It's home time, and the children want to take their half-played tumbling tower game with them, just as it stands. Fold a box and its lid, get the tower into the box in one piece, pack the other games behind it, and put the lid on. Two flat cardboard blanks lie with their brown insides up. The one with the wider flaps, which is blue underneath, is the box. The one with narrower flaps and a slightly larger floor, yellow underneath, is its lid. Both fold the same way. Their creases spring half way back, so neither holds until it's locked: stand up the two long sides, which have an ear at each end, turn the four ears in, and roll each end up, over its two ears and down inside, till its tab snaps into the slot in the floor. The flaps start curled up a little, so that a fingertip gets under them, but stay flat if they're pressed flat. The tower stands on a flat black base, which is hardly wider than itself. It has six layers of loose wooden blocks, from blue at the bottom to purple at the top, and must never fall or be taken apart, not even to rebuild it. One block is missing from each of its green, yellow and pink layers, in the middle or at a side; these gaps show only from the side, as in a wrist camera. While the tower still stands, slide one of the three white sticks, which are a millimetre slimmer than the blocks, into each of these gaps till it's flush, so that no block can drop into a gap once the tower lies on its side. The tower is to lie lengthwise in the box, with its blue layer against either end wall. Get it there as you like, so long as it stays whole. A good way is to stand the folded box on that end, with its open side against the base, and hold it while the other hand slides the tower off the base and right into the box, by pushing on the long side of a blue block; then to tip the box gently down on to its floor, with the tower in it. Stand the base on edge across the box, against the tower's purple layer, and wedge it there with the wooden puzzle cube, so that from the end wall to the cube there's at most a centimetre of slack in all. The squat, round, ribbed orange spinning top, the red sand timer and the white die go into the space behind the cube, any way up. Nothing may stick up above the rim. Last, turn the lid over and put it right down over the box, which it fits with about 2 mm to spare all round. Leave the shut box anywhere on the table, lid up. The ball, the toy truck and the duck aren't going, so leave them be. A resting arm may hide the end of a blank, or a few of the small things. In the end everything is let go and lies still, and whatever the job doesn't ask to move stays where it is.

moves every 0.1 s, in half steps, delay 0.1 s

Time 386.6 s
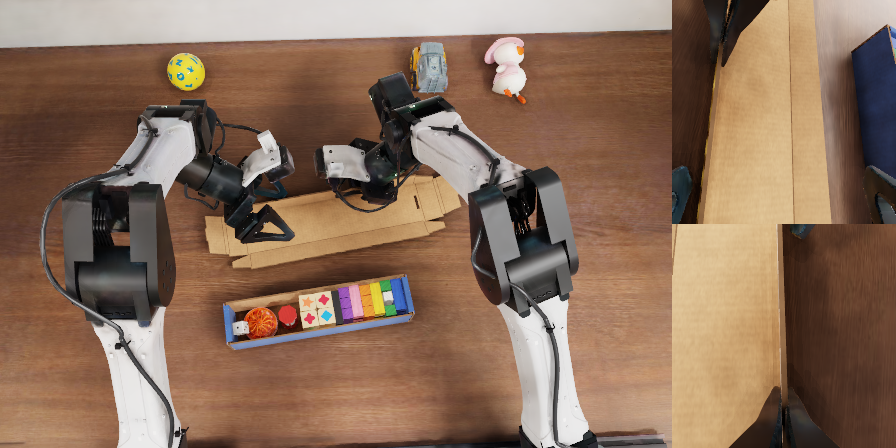C568 R499724350443581491484499599003 L481712336576563483516457411100

R538594478490500467500 L497508501
R538594478490500467500 L497508503
R538594478490500467498 L497506503
R538594478490502467498 L497506501
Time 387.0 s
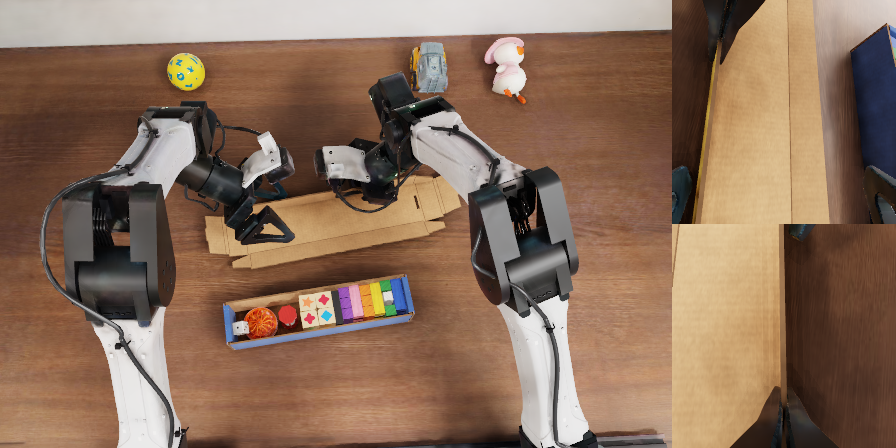C568 R499724350443581491483498598003 L481712335576563483517456412100

R538594478490502467498 L497506501
R537594475489502466498 L497506501
R539594476489502466498 L497506501
R539594476489502466498 L500504500
R539594476489502466498 L500504500
R539594476489502466498 L500504500
R539594476489502466498 L500504500
R538594478489502466498 L500504500
R538594478489502466498 L500504500
R538594478490502467498 L498504499
R538594478490502467498 L498504499
R539594476489502466498 L500504500
R539594476489502466498
R539594476489502466498 L500504500
R539594476489502466498
R539594476489502466498
R538594478489502466498
R538594478489502466498
R538594478489502466498
R538594478490502467498
